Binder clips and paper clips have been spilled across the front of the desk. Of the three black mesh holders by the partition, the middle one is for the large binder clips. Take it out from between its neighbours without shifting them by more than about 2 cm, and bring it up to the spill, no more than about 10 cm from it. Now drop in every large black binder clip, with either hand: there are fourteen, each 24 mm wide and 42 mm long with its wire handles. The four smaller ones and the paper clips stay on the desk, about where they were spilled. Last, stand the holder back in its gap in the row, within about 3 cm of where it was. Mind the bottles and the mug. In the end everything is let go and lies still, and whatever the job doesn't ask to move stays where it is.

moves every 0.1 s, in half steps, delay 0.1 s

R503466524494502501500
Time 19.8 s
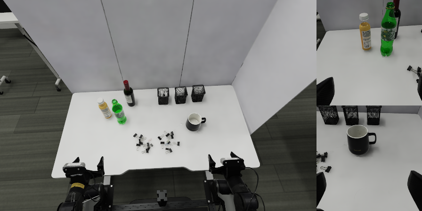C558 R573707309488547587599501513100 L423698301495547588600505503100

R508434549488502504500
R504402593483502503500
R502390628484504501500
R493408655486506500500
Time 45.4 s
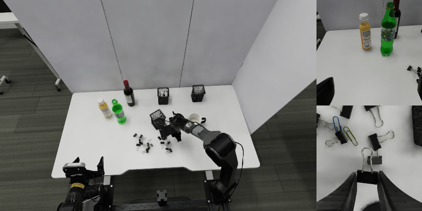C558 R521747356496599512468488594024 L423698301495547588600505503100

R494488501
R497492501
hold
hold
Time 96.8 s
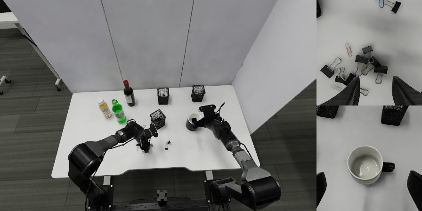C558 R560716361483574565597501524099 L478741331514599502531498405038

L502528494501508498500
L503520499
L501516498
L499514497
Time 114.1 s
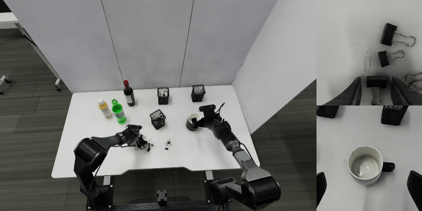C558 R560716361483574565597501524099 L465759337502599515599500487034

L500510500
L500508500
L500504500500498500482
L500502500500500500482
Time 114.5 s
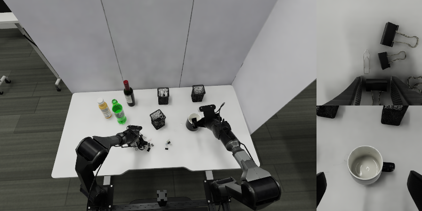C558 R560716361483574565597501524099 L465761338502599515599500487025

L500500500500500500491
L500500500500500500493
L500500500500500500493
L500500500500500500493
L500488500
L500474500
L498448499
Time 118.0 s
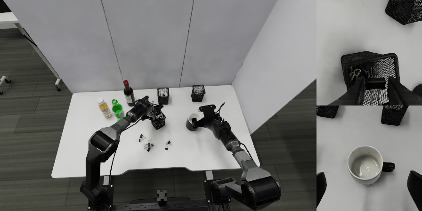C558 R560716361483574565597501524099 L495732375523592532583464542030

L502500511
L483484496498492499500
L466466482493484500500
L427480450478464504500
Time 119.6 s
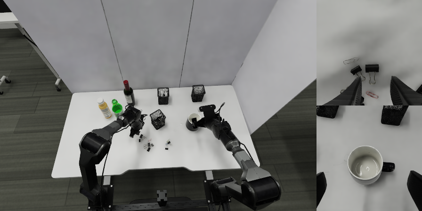C558 R560716361483574565597501524099 L470744354501600501542498591034

L492516497
L494514498
L496508499
L498504499
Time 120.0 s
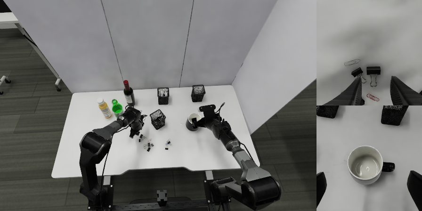C558 R560716361483574565597501524099 L469746354501600500540499591034

hold
hold
L499524502
L501548503
L501562503
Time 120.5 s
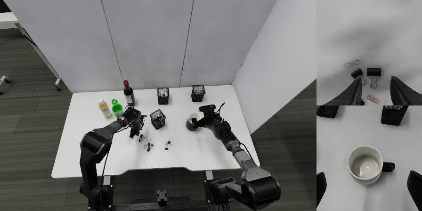C558 R560716361483574565597501524099 L469749354501600500540500592034

L501562503
L501548503
L501536503
L503522502
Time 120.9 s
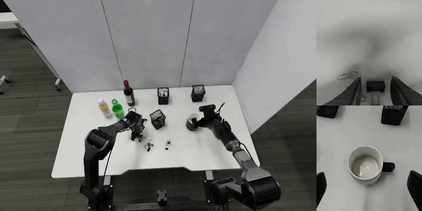C558 R560716361483574565597501524099 L469758354501600500540500592034

L504514501
L508508498
L509504497
L509500497
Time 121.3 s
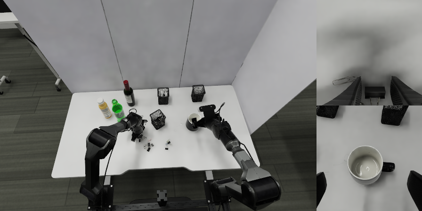C558 R560716361483574565597501524099 L470761354501600500539500592034

L511500495
L508500496500502500483
L506500499500502500483
L506498499500502500491
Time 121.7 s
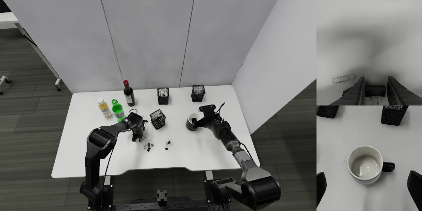C558 R560716361483574565597501524099 L470761354501600500539500592023

L504498498502502501494
L504500498502502501494
L506498499500502500494
L503486499500502500504
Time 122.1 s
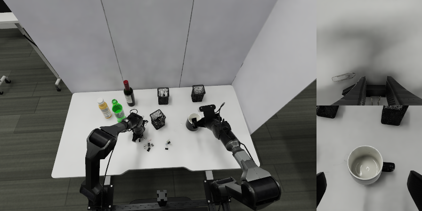C558 R560716361483574565597501524099 L471761354501600500539500592023

L500474500
L501448503
L501422503
L501412503
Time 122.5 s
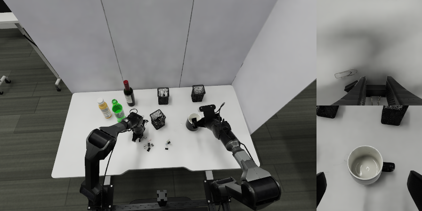C558 R560716361483574565597501524099 L471758353501600500539500592023

L501416503
L500444500
L500466500
L502482501
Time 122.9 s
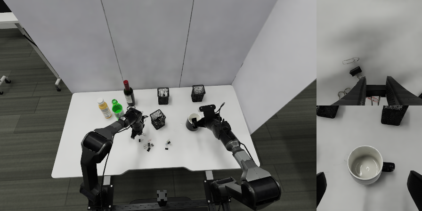C558 R560716361483574565597501524099 L471748354501600500539500592023

L502486501
L503486502
L502486504
L502488504
L501490503
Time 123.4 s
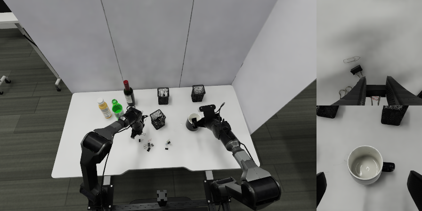C558 R560716361483574565597501524099 L471746354501600500539499592023

L500496500
hold
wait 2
L516478516509506494490
L532456532518510491490
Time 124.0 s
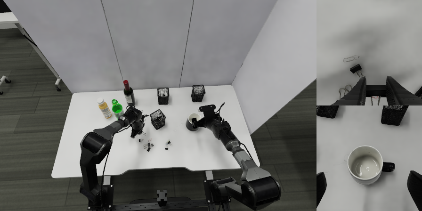C558 R560716361483574565597501524099 L471745354501600501539499592023

L550428551530514484490
L563410563536518479490
L574418575540520477490
L585430585542520478490
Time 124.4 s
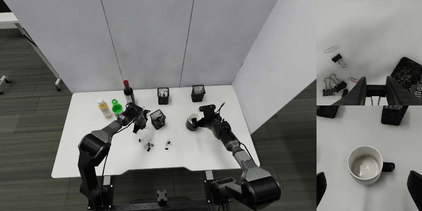C558 R560716361483574565597501524099 L480732362511598517547480586023

L588464584535516481504
L587494582529514483500
L565528561517508490500
L544544542511504495500
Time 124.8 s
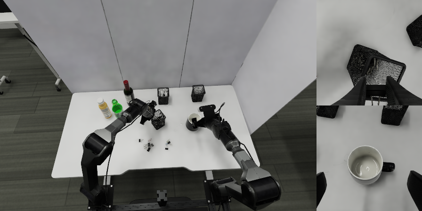C558 R560716361483574565597501524099 L492728375522592532551462577023

L524536521505502496514
L514522515504500498511
L508508510502500497506
L506502509
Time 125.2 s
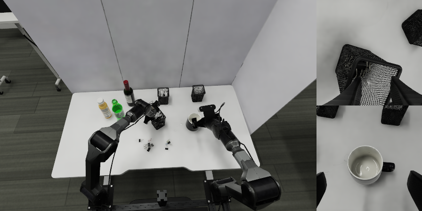C558 R560716361483574565597501524099 L495732376523592532551460576034

L503490485498498499500
L498478460496498502500
L492488412485494507500
L486504376478492511500
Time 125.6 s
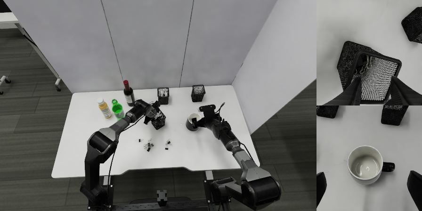C558 R560716361483574565597501524099 L495729371523592531551462577034

L480536360470490516500
L478556359466488518500
L475566364466486521500
L472568364465486522500
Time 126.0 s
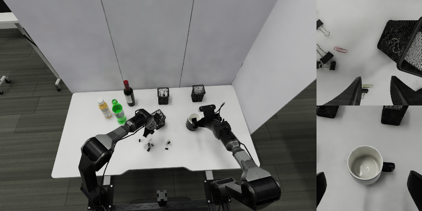C558 R560716361483574565597501524099 L494733351515597517551478583034

L469558379471486521500
L468548395474488521500
L476542435484490513500
L487542467493492507500
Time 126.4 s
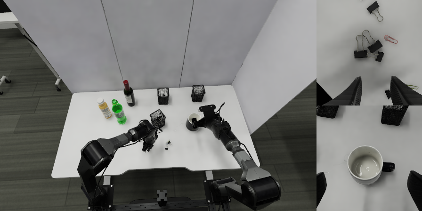C558 R560716361483574565597501524099 L489743331502600502548497588034

L492530487498494503500
L496522495
L499518497
L498516496
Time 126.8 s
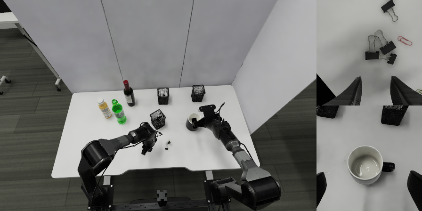C558 R560716361483574565597501524099 L488744330501600501546499589034

L498516496
L497512498
L498508499
hold
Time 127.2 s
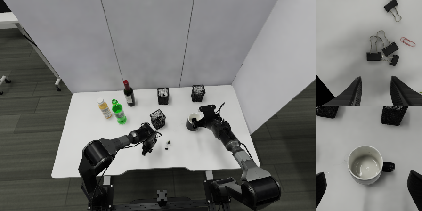C558 R560716361483574565597501524099 L488746330500600500545500589034

hold
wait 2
L501524498
L505548496
L505560496
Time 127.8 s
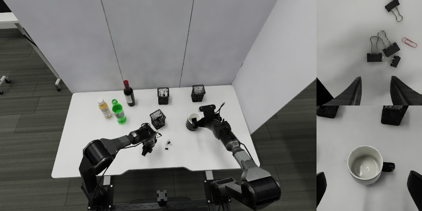C558 R560716361483574565597501524099 L488750329500600500545500589034

L503560499
L503548502
L502538504
L498524506
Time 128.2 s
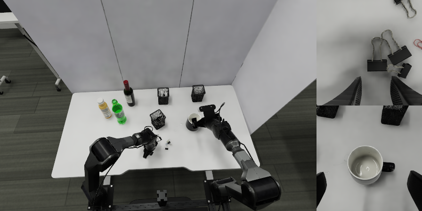C558 R560716361483574565597501524099 L489759329501600500545500589034

L494514505
L490506508
L485504511
L486502510
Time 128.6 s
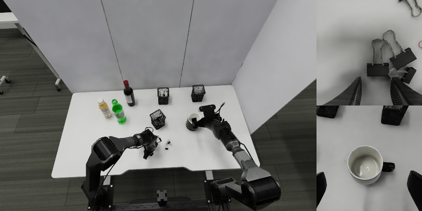C558 R560716361483574565597501524099 L488760329501600500544499590034

L487500508
L491500506500502500483
L495498507500502500483
L497498505500502500491
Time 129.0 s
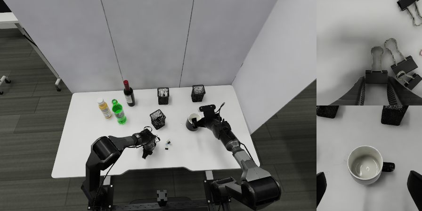C558 R560716361483574565597501524099 L487761329500600500544500590023

L498498503500502500493
L499498504501502498493
L499498504501502498493
L490486493
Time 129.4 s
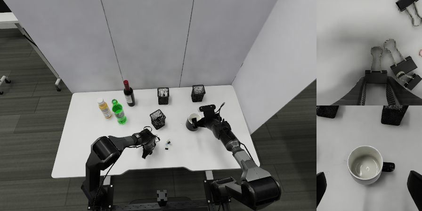C558 R560716361483574565597501524099 L487761330500600500545500589023

L482474483
L486460485
L493450493
L500430500
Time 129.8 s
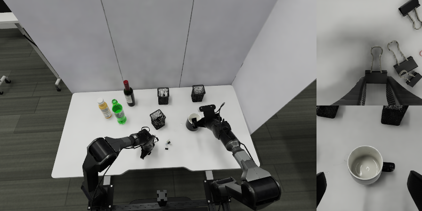C558 R560716361483574565597501524099 L485757328501600501545499589023

L504412505499500502504
L507430507
L505458503500500500490
L501482498
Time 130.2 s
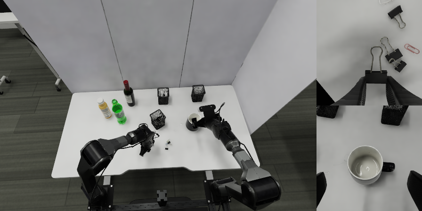C558 R560716361483574565597501524099 L485747329501600501545499589023

L501488498500500500504
L501490498
L501490498
L503490499
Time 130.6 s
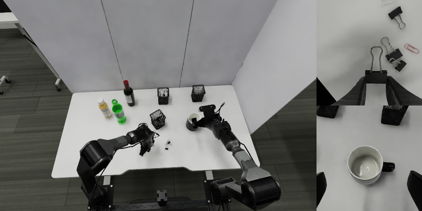C558 R560716361483574565597501524099 L485746329500600501545499589023

L503492499
L503496499
hold
hold
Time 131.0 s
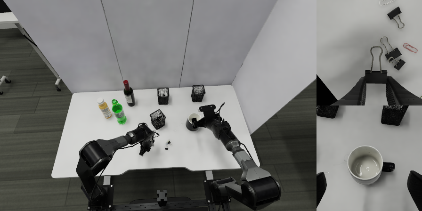C558 R560716361483574565597501524099 L485746329501600501545499589023

hold
L506490519506520499490
L513480538512540496490
L519464561521564495490
L518456576527578496490
L520448584532586500490
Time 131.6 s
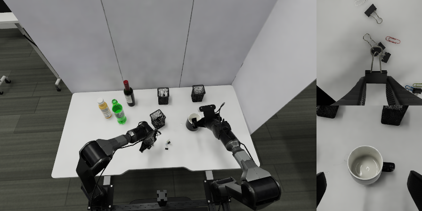C558 R560716361483574565597501524099 L488742334504600506564493577023

L519444588535588502490
L520446591535588505490
L520448591537586506490
L523462598537584506490
